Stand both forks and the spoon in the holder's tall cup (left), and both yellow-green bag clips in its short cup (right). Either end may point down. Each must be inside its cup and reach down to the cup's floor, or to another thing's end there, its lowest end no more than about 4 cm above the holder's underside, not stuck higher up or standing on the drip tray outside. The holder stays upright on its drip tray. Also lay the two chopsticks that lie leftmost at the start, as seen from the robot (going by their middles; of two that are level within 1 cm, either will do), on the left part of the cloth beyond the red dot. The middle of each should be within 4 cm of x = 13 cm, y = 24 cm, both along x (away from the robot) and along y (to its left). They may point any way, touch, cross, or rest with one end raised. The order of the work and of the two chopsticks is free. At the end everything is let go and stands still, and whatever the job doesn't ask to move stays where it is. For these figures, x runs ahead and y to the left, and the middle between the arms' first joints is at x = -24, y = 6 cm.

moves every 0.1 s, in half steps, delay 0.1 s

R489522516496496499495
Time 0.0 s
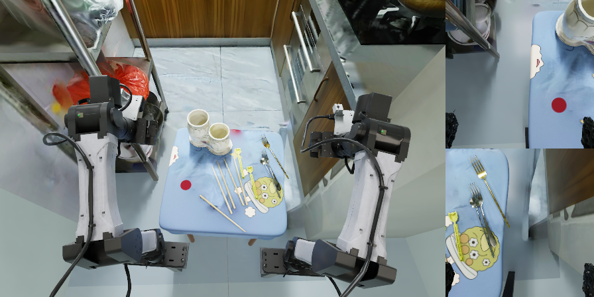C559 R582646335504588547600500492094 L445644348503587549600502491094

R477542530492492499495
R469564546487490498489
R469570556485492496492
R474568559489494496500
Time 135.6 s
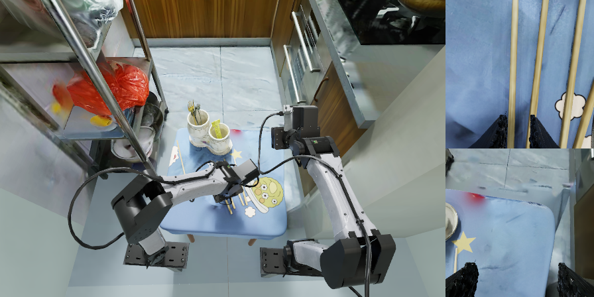C559 R557665362494572569600500509059 L509709327498596527593492535020

L506506501497504505500
L505510503497502505500
L504514501495502507500
L502514502495502507500
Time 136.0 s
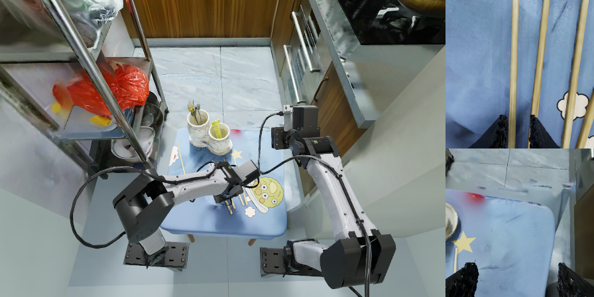C559 R557665362494572569600500509059 L509710327497596527593494535020

L504514501495502507500
L502514502495502507500
L502514502495502507500
L502512502497502507500
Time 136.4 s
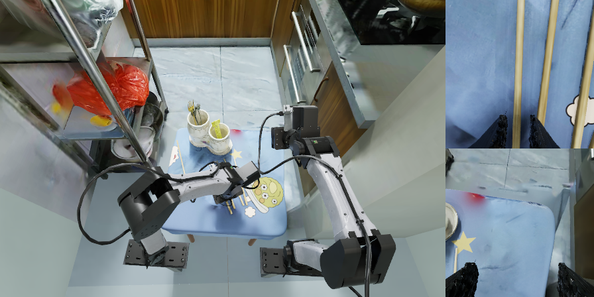C559 R557665362494572569600500509059 L509713326493597525594497535020

L502512502497502507500
L502514502495502507500
L502516502495502507500
L502516500495502507500
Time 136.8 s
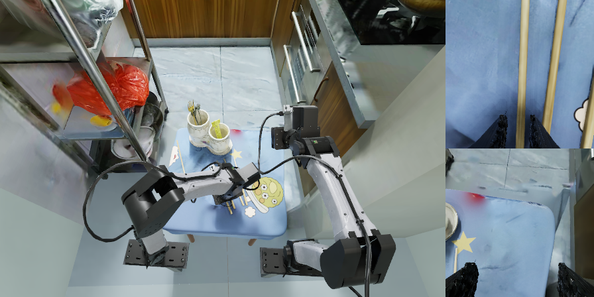C559 R557665362494572569600500509059 L508715326491597523594501535020

L500514500495502507500
L500514502495502507500
L500516500495502507500
L500516500495502507500
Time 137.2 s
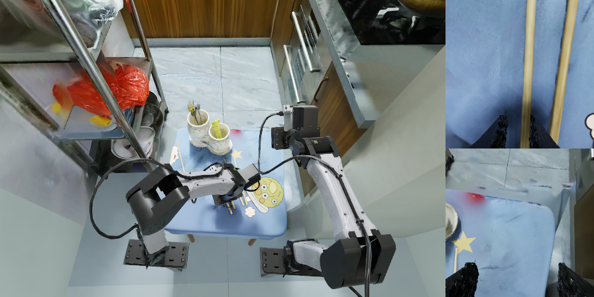C559 R557665362494572569600500509059 L507717326488597522594504535020

L500500500500500500500
hold
hold
hold
hold
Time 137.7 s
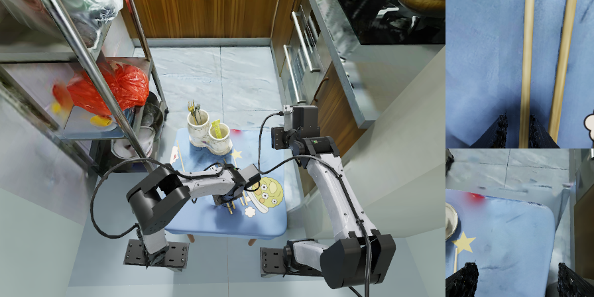C559 R557665362494572569600500509059 L508717326488597522594503535020

hold
L498500498498500502494
L498500498498500500494
L498500498498500500490
L498500498498500500492
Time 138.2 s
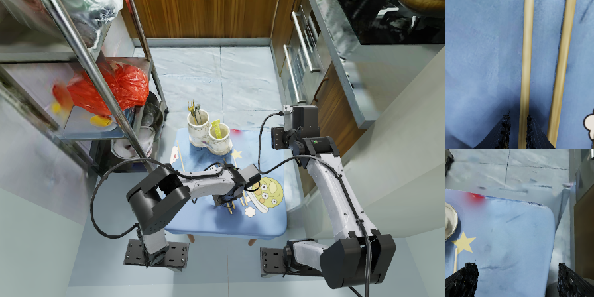C559 R557665362494572569600500509059 L508717326488597522594503535013

L498500498498500500494
L498502498498500502495
L498500498498500500495
hold
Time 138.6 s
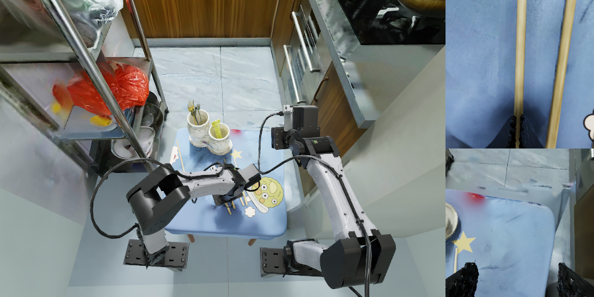C559 R557665362494572569600500509059 L508717326488597522594503535006

L498502498498500500504
L498472498
L496444501
L476432516498502502500
L460426537
L448438541500504500500
L435460548498506502500
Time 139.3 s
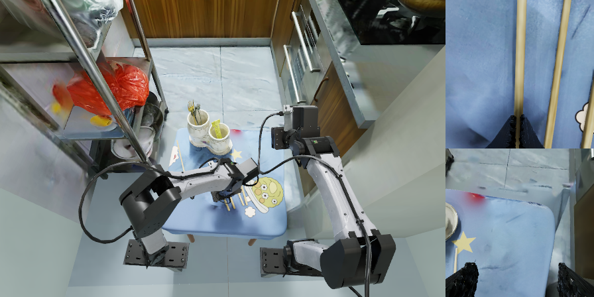C559 R557665362494572569600500509059 L505710329489597522593503536006

L436474550498512502500
L434482550498514500500
L430488551496514501500
L434492552498516498500
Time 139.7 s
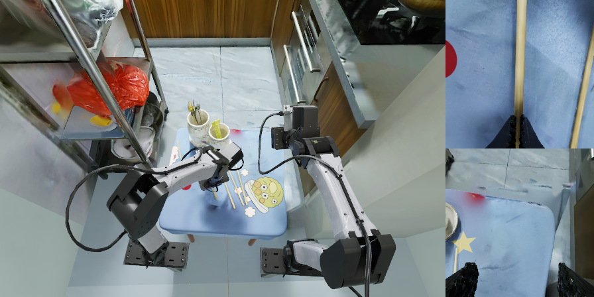C559 R557665362494572569600500509059 L493707337487597522593505536006

L442492555499516496500
L445494556501518494500
L445492558501518492500
L449492558501518492500
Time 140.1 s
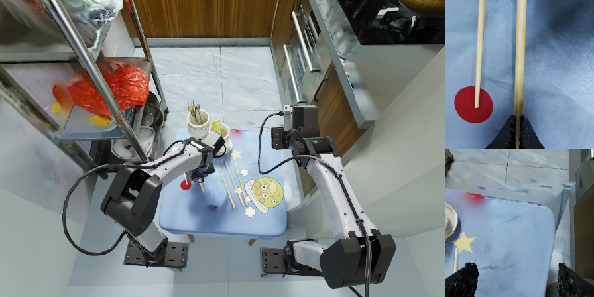C559 R557665362494572569600500509059 L481707345485597521594507533006

L458508552503516491500
L474520547503516491500
L486528539503514491500
L496540525499512494500
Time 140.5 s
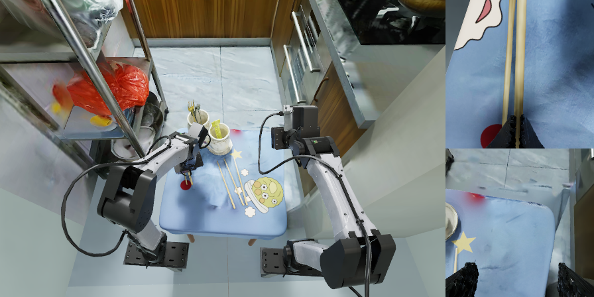C559 R557665362494572569600500509059 L472708352487597522595506530006

L505544515499510494500
L508540511499508494500
L508534511501506492500
L508526513501504492500
